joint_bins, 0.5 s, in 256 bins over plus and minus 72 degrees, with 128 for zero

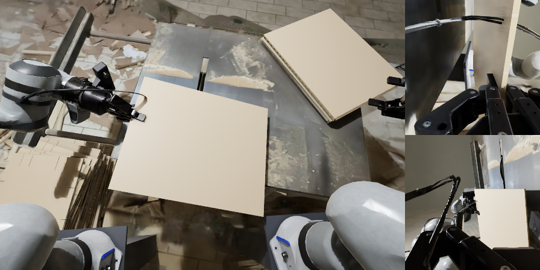R joints -59 18 -2 -127 55 79 124, 366 -504 217, 41 89 -18, -16 -13 -98, 80. L joints -121 -44 133 -130 -35 106 -124, 369 151 113, -38 -91 -14, -3 -14 99, 6. Camera 76 2 676, 38 -5 -92, -6 -100 3

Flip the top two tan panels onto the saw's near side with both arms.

127 133 124 135 131 138 133 233 126 120 132 130 133 132 130 0
